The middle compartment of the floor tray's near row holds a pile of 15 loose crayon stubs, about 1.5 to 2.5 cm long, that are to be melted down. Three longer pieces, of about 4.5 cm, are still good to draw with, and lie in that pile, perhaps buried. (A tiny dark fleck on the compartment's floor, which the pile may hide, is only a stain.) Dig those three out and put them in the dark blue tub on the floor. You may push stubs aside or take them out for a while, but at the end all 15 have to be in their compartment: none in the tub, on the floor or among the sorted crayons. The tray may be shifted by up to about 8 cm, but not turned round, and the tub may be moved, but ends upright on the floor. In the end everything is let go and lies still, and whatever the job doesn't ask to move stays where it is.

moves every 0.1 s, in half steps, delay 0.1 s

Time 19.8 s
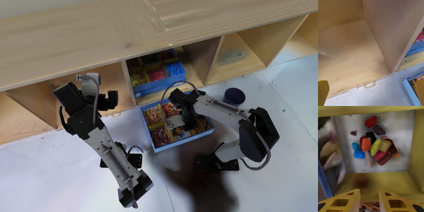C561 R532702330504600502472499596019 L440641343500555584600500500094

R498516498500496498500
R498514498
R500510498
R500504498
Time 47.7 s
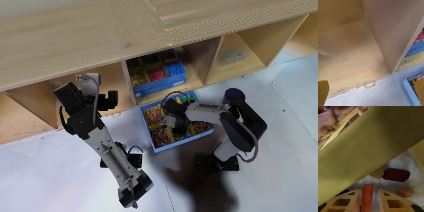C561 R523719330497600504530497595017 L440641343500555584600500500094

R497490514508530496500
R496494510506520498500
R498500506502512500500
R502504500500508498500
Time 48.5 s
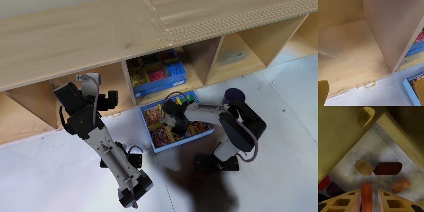C561 R524719330501600507543494590017 L440641343500555584600500500094

R504504500
R504504500
R504504500
R504504500
R504504498
R504504498500502498495
R504504500500502498495
R504504500500502498494
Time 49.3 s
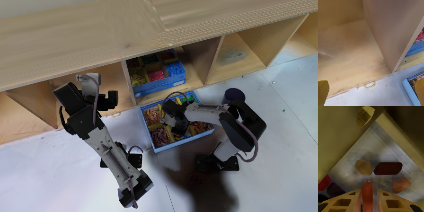C561 R524719330501600506543494590014 L440641343500555584600500500094

R504504500500502498495
R504504502500500496495
R504504502500500496495
R504504502502500496495
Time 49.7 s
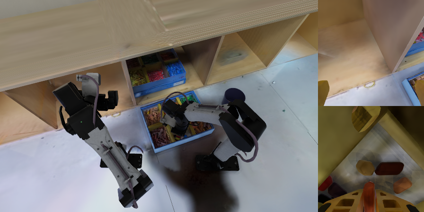C561 R523719330501600506544494590010 L440641343500555584600500500094

R493478512506502502506
R481452523510502508500
R479422525512500509500
R473394527515500513500
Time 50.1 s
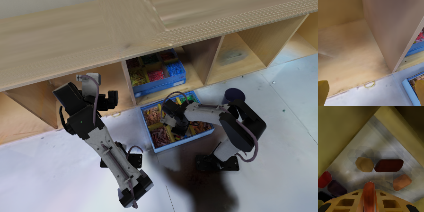C561 R524717330503600506544494590010 L440641343500555584600500500094

R471388525515500515500
R475398521513500513500
R485422513508500510500
R488438507506500508500
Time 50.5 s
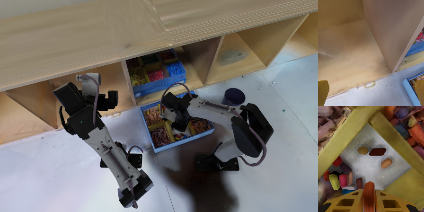C561 R523705331501600508544493590010 L440641343500555584600500500094

R492460504504500506500
R490476504504500506500
R490484504504500506500
R492488504504500506500
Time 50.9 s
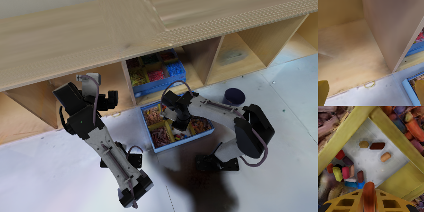C561 R524703331503600506544493590010 L440641343500555584600500500094

R496494500502500504500
R500500498500500502500
R500502496
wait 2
R496496500
R496496500
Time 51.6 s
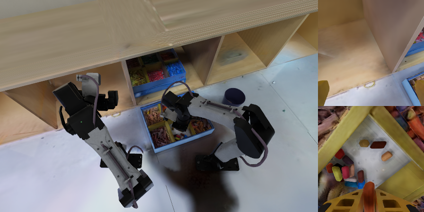C561 R524703330503600506544493590010 L440641343500555584600500500094

R498496500
R498496498
R498496498
R498494500
R496494500
R496494500
R496494500
R496494500
R496494500
R496494500
R496494500
R498494500
R498494500
R498494500
R498496500
R498496502
R498496500
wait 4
R521456517
R544416532502500504500
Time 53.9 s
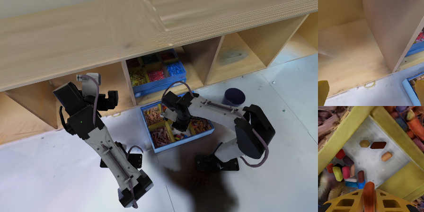C561 R525703330503600506544493589010 L440641343500555584600500500094

R552410552506498510500
R551426562509496516500
R556450551504492510500
R542466536500488508500
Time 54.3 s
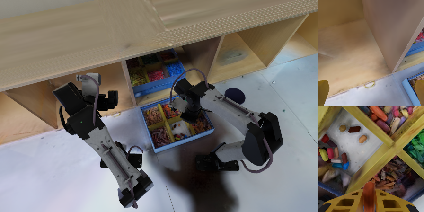C561 R534691337501600508549492587010 L440641343500555584600500500094

R542474538500488508500
R552482542500490508500
R564484547500490508500
R548488538498488506500
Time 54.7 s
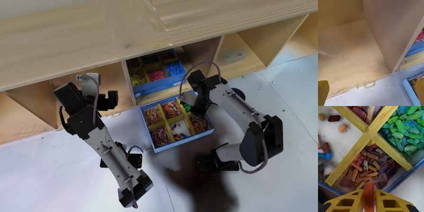C561 R544688343499600508550493586010 L440641343500555584600500500094

R548490540500486506500
R554496542498488506500
R568496547498490504500
R550496538498488504500
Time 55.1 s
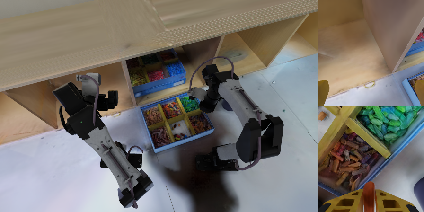C561 R554687348497600509550494586010 L440641343500555584600500500094

R552498540498488504500
R558498541498488506500
R572498549498490506500
R554498538498488504500
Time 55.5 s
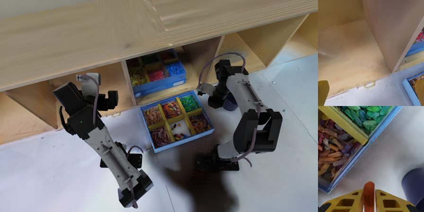C561 R565687354497600508550494587010 L440641343500555584600500500094

R554498538498488506500
R562498539498490506500
R576500545498492506500
R554502532498490506500
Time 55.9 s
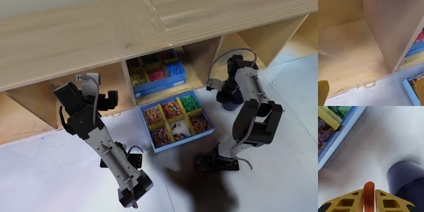C561 R575687360496600508549495587010 L440641343500555584600500500094

R552502534498490506500
R560500539500492506500
R576502548500494506500
R560504537500494506500
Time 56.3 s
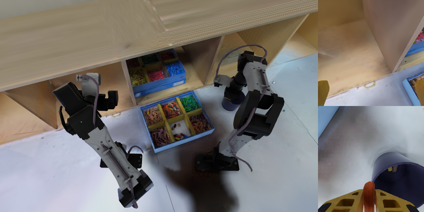C561 R585686365495600508548495588010 L440641343500555584600500500094

R556516535500492506500
R560526539500492506500
R568536541498494506500
R543558524496494508500
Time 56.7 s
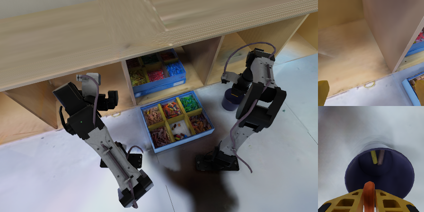C561 R595689371495600508547496588010 L440641343500555584600500500094

R515574511496492508500
R496582498494492508500
R489582482488494511500
R489578484488496511500
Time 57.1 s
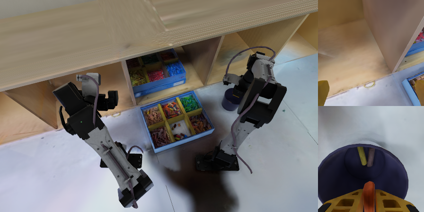C561 R599697374495599508546495589010 L440641343500555584600500500094

R489566488490496508500
R492560490490496506500
R491556488490496506500
R493550488492496504500
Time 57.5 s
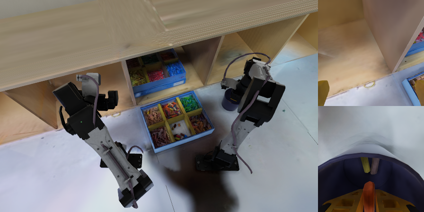C561 R599704373494600507546497589010 L440641343500555584600500500094

R493548488492496504500
R493544488492496504500
R491544488490496504500
R491544488490496504500
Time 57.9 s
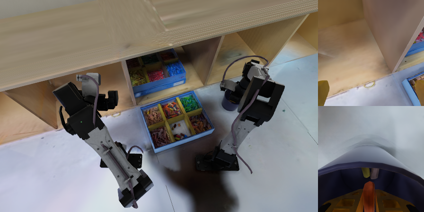C561 R598707373494600507546496589010 L440641343500555584600500500094

R493542488490496502500
R493536488490496502514
R495530488490496502514
R495528488492496504508
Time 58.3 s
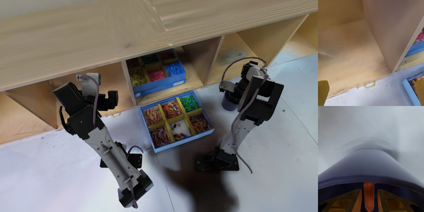C561 R598709373494600507545497589019 L440641343500555584600500500094

R497528488492496504500
R495528488492496504500
R496528490492496504500
R498528490492496504500
R498528490492496504500
R496528490492496504500
R498526490492496504500
R498526490492496504500
R498526490492496504500
R498526490492496504500
R496526490492496504500
